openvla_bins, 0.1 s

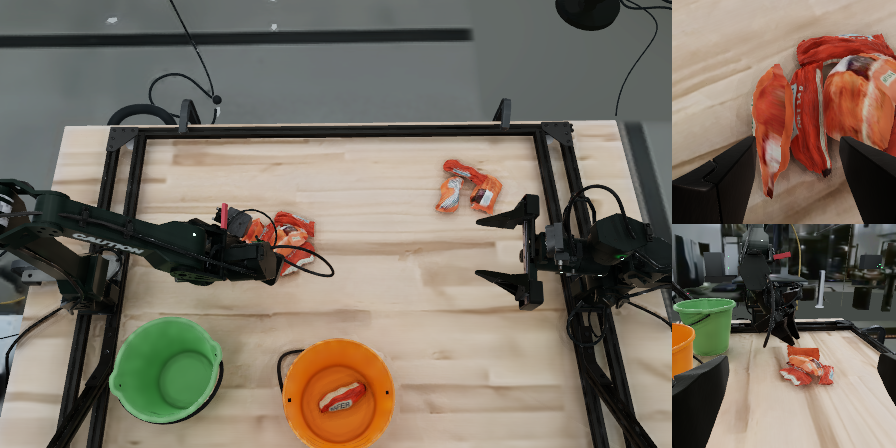R 233 38 892, -100 -9 2, 9 -93 37, 80. L -163 37 1039, 22 -17 96, 91 38 -14, 43. Camera 1040, 0 -39 -92

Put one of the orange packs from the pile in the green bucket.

128 128 128 128 128 128 255 128 127 128 114 122 131 137
